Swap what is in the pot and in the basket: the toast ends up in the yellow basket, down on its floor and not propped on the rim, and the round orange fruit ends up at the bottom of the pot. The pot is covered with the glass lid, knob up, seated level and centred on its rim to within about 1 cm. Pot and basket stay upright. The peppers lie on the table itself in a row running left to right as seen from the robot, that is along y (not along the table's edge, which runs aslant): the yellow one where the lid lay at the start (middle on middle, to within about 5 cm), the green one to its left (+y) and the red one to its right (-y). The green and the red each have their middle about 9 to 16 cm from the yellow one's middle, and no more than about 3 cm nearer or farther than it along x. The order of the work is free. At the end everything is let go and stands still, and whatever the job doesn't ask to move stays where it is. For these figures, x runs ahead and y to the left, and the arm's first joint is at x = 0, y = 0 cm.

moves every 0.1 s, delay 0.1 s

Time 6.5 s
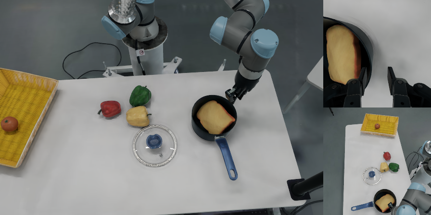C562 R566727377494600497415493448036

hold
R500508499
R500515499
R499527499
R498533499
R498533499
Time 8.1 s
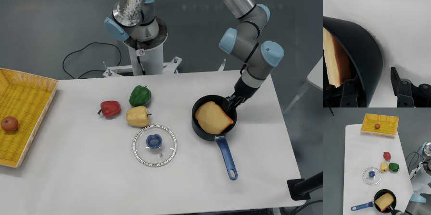C562 R561744374470594482420465451052

R487479492506500490529
R488478492511500482516
R491478494512500480500
R491481494511500481500
R488484493509500483500
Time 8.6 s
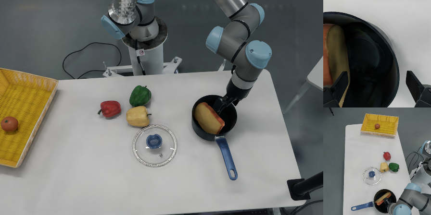C562 R556735371488599493416486448087

R483488490506500490500
R480488487503500493500
R479485488502500496493
R481480489502500495493
R484475490503500494482
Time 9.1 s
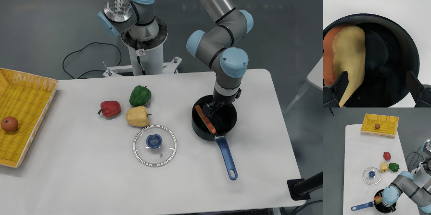C562 R549729366502600501415502448084

R484474490504500494489
R478482488506503491472
R472491486508506489483
R472499486508507488473
R476502488507506490488
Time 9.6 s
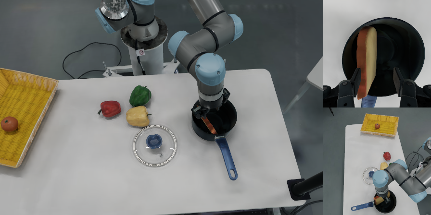C562 R539722361515598510414518452053

R487502494504503495490
R494501497502502498500
hold
hold
hold
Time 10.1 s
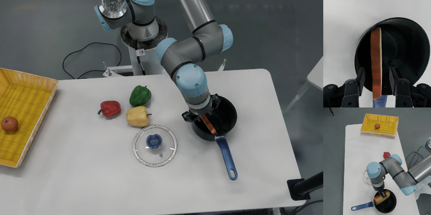C562 R534722358522597514413526457042

R502505500
R503510500501499498500
R505518501
R506522502
R505521503
R504517503
R502509502500500500460
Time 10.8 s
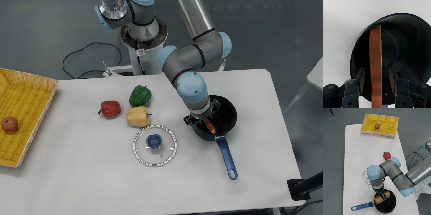C562 R536730359524596515414528457042

R501504501500500500460
R501501501500500500460
R501501501500499500475
R502495502500499500491
R504490504501500500492
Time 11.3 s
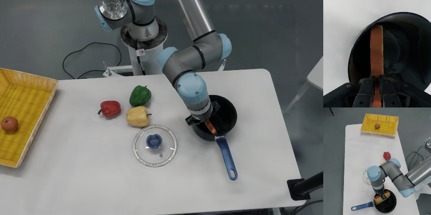C562 R537731359524596515414528456008

R504473504501500500492
R504460502
R500449501499501501492
R496449501498502503492
R494460501498502504492
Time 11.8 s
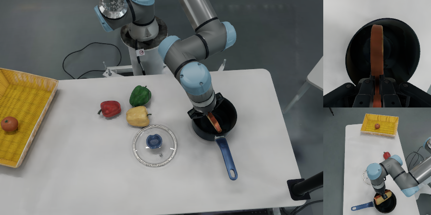C562 R538718360523596515414528457008

R495473501499502504492
R498488501
R499493500
R500498500
hold
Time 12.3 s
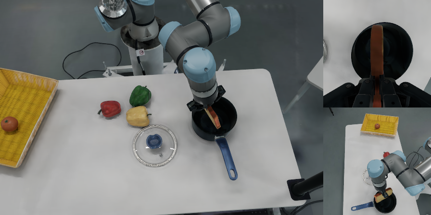C562 R536709360519597514412523459008

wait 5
R492496501499502503492
R484491502498504507492
R461489507497506511492
R443490510498506512492
R426493513498506511492
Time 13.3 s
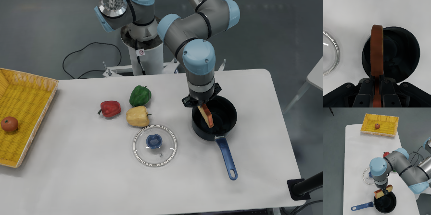C562 R528706362511599510408514463008

R422494513498506509492
R420497514498505507492
R419498514499504507492
R419500513499504507492
R420500513498505508492
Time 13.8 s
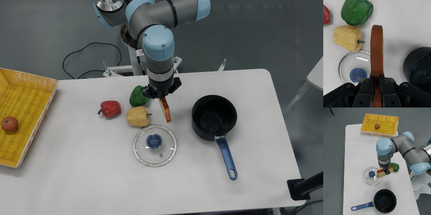C562 R493704367499600507405501470008

R420500514498506509492
R420499514498506510492
R419500514498506510492
R419500514498506510492
R420500514498506510492
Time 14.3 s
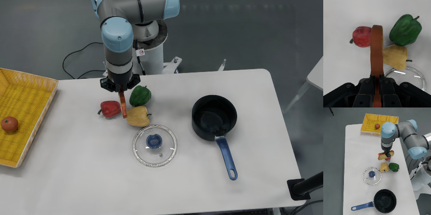C562 R457704373485599505403486478008

R420500514498506511492
R420500514498506511492
R419500514498506510492
R419500514498506510492
R420501514498506510492
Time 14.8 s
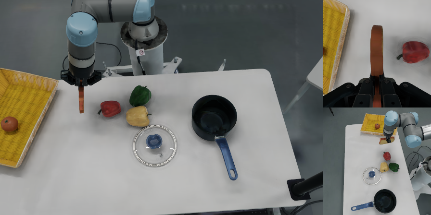C562 R421704379469595503405470488008

R420501514498506510492
R420501515498506510492
R420503515498506510492
R420504515498505509492
R420508514499505509492
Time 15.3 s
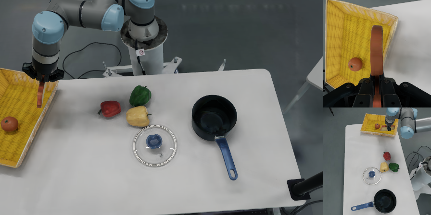C562 R385704385455589503411455498008

R420511514499505509492
R423520514498507511492
R425527514497507512492
R437544512497509514492
R447556510498509515492
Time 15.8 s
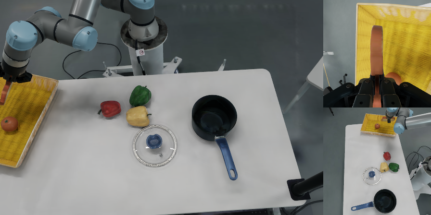C562 R351711390441581504420441508008

R469557507498508513492
R483549504498505510492
R496535502499503504492
R499526500
R500512501501500500532
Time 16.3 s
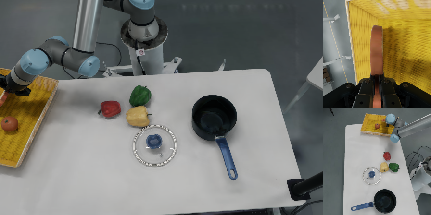C562 R339732392430571508431429517008

R500506500500500500532
R502507500500500500532
R505512499500500500521
R509518498500500500507
R511520498
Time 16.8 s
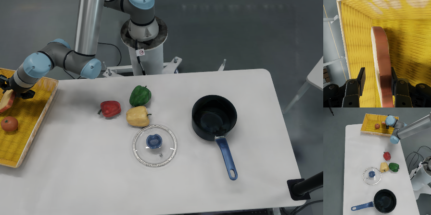C562 R340736392429570508431429517040

R514521497500500495500
R515521498499500490500
R519518497499500484500
R519513498498500482500
R519507497498500483500
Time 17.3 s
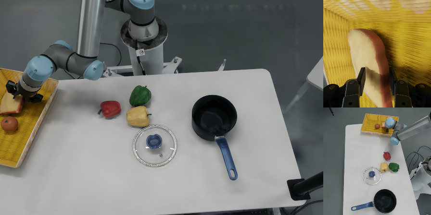C562 R347744391439579507423439517040

R517505498497500484500
R510501498498501491500
R504500500499501496500
hold
hold
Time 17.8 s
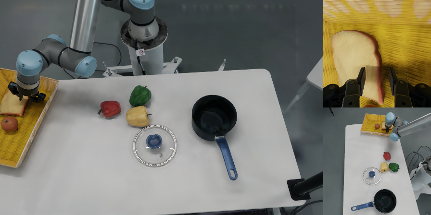C562 R353746390453588505414453519040

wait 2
R500494499500500498500
R500487499500500496500
R496473487498500489515
R492465477497500482515
R485467457497500479525
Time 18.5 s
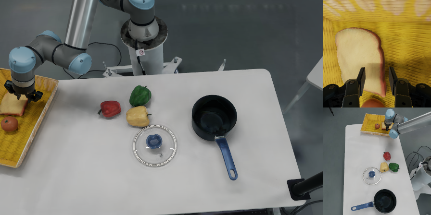C562 R352740388461592505410461520046

R482476448497500480512
R480491443498501481520
R481497447498501481510
R487508464498501483517
R493513480498500486507
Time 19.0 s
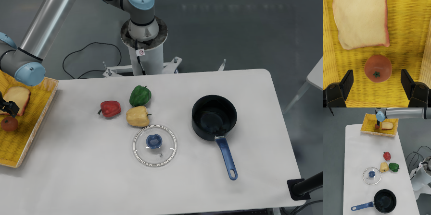C562 R345731365490600501403490521075

R498512496499500492507
R499506498500500497500
R500503501
R499502501
hold
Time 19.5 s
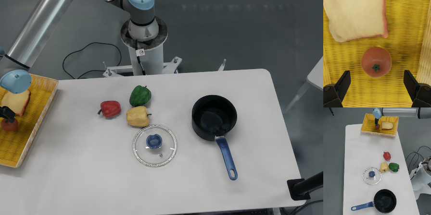C562 R344734362500600500402500522082

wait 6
R500509501
R500517501
R500528501
R500532501
R500529501
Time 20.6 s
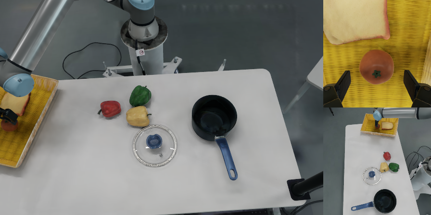C562 R344741362500600500402500522082

R500523501
R500512500500500499460
R501506501500500499460
R501500500500500500460
R501500500500500500460
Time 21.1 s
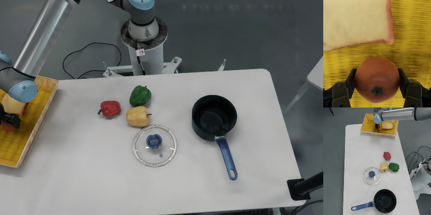C562 R343748362500600500402500522061

R501500500500500500460
R501499500500500500460
R501494500500500500460
R500488500
R501475500
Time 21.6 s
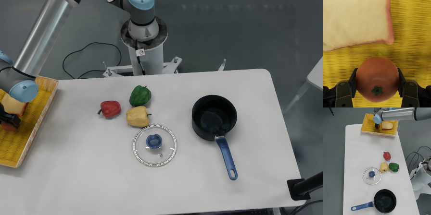C562 R344747363500600500402500522058

R501464499
R503466499
R504475499
R504488499
R502493499
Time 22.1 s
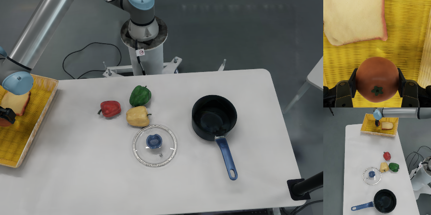C562 R345736363500600500402500522058

R501498499
R500498499
R500498499
R500498499
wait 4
R501492500
R502483500
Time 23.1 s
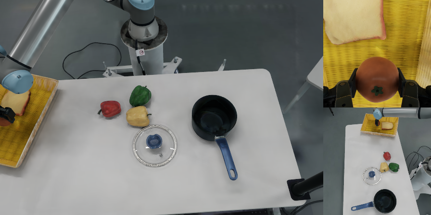C562 R345735363500600500402500522058

R518470500
R533464500
R557473500
R567487500
R576499500
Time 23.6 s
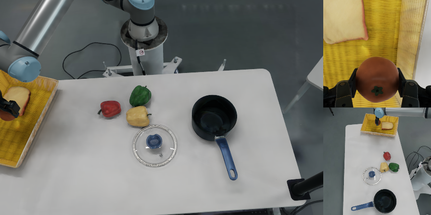C562 R358723363500600500402500522058

R576499500
R576500500
R576500500
R576501500
R577501500
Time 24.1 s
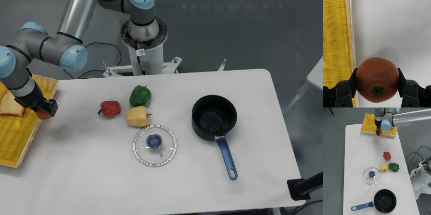C562 R393723363500600500402500522058

R576500500
R576500500
R576500500
R576501500
R576501500
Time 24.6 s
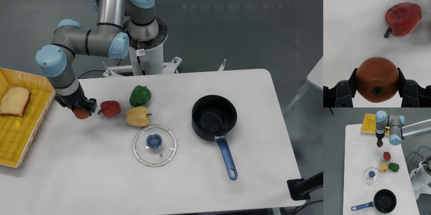C562 R427723363500600500402500522058

R576501500
R576501500
R576501500
R576501501
R576501501
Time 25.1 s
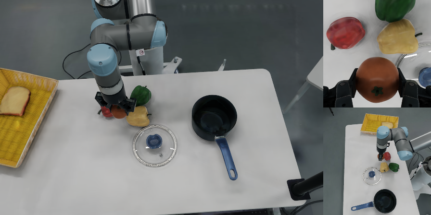C562 R461723363500600500402500522058

R576501501
R577501500
R576501500
R576501500
R576502500
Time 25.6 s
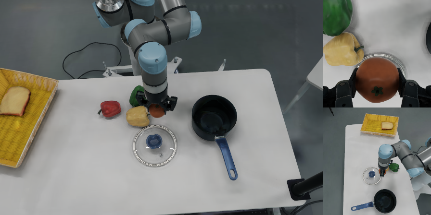C562 R495723364500600499402500522058

R576502500
R576502500
R575502501
R572512500
R567522500
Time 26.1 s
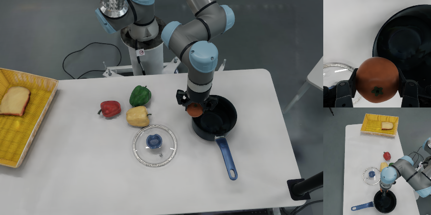C562 R529723364500600500402500522058

R546543500
R528555500
R508555501
R503544501
R499529501
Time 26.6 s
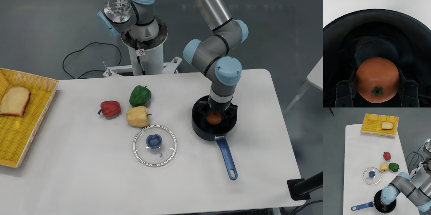C562 R546741364500600500402500522058

R499522500
R499512500500500500515
R499507501501500500515
R499503501501500500515
R499502501501500501511
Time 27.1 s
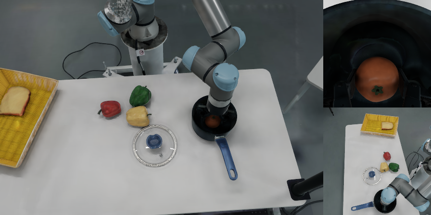C562 R546747364500600500402500522067

R499502500
R499502500
hold
hold
hold
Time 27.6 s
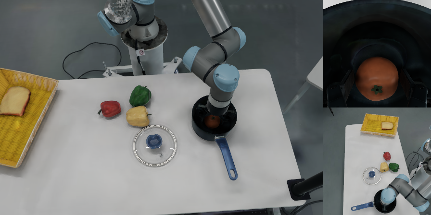C562 R546748364500600500402500522073

hold
R500492500
R500484500
R497463499
R495447497
R478446491
R463456485
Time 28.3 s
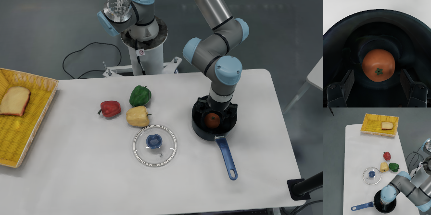C562 R544735364499600500402499521073

R443479479
R437492475
R430505474500500499506
R431506473500500500506
R430508474500500500506
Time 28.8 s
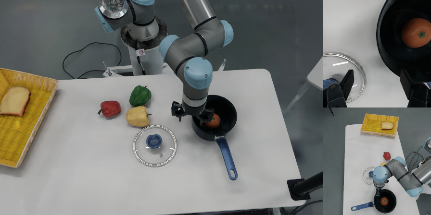C562 R519728354500600500402500521076

R431508473
R436515476
R443521478
R464525487
R481522493
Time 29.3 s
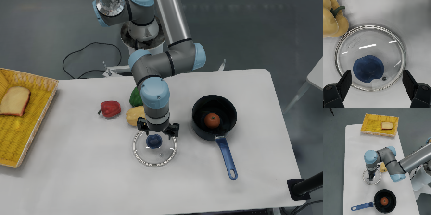C562 R491734343500600500402500521079

R496513498
R497506500
hold
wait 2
R499509500
R499517500
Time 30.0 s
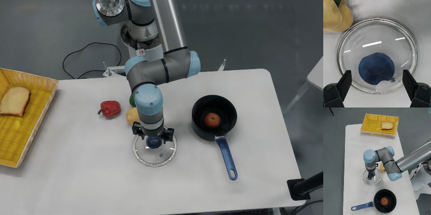C562 R489739342500600500402500521079

R499523500
R499521501
R499513500500500500460
R500505500500500500460
R500500500500500500460
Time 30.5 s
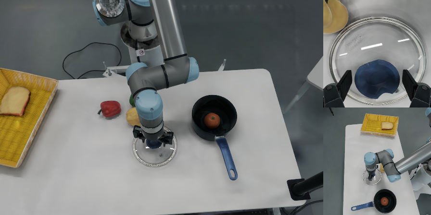C562 R488746342500600500402500521071

R500500500500500500460
R500500500500500500460
R500500500500500500460
R500494499
R500489498
R501475497
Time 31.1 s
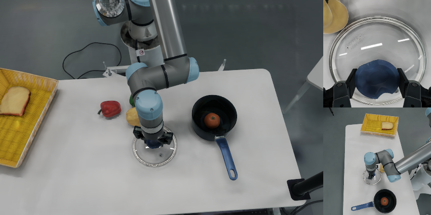C562 R488746342500600500402500521063

R502466497
R503467498
R504476500
R503488500
R502493500
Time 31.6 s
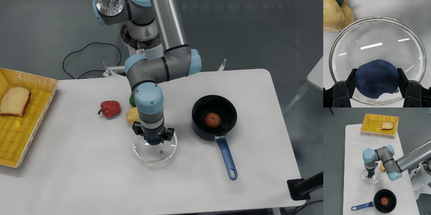C562 R489735341500600501402500521063

R501498499
R501498500
R501498500
R501498500
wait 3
R501491500
R502483501
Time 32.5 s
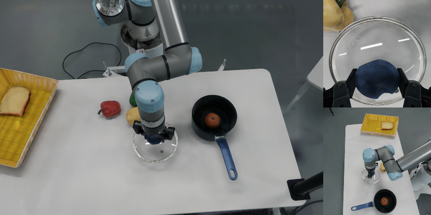C562 R489734341500600500402500521063

R517469506
R531461512
R552467520
R562479525
R570491528
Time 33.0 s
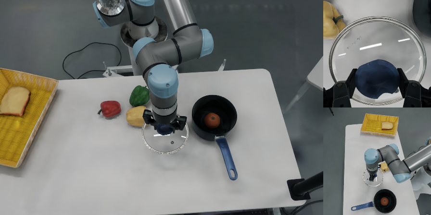C562 R502721346500600500402500521063

R570492529
R570493529
R570493529
R564501526
R558507523
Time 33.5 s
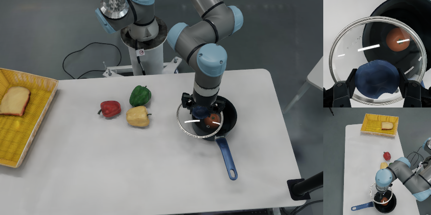C562 R533718360500600500402500521063

R536515514
R518520507
R502519501
R501516500
R499509500500500500525
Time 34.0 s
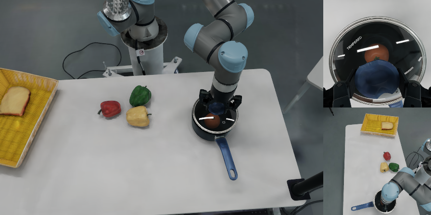C562 R546723364500600500402500521063

R499505500500500500525
R499502500500500500525
R500501500500500500519
R500501500500500500506
hold
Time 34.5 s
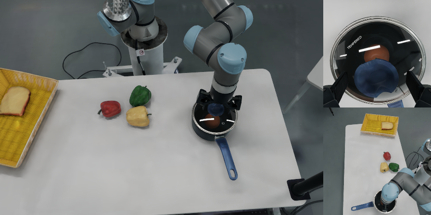C562 R546725364500600500402500521087

hold
R500492500
R500484500
R494465502500502500500
R487453504500503500500
R467460512500504500500
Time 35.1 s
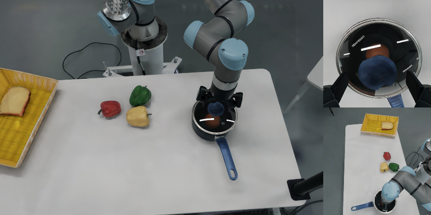C562 R544718365500600500403500522087

R452477519500504500500
R437500525500504500500
R435509526500504500500
R432516527500504500500
R432516527499504500500
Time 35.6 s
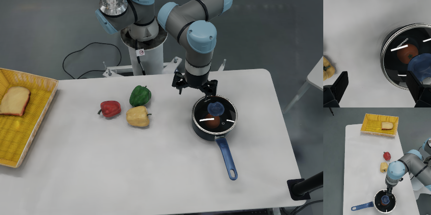C562 R521713374500600501404500528087

R432516527499504500500
R432516527499503500500
R432516527500503500500
R432517527500503500500
R440525524500504500500
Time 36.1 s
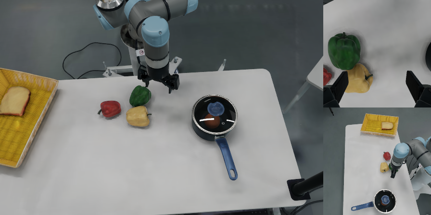C562 R490721386500600500406500533087

R448533521500504500500
R469532512
R484527506
R497514501
R498507501
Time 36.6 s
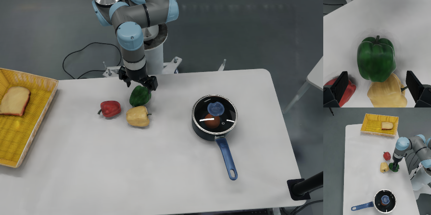C562 R474733393500600500407500537087

hold
hold
R500507500
R500514500
R500526500
R500532500
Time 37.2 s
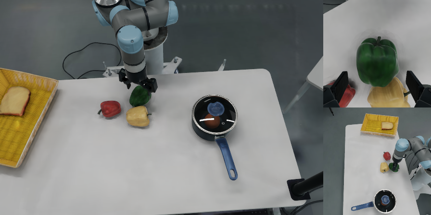C562 R473737393500600500407500537087

R500533500
R500529500
R501522500
R501518501
R501509500500500500460
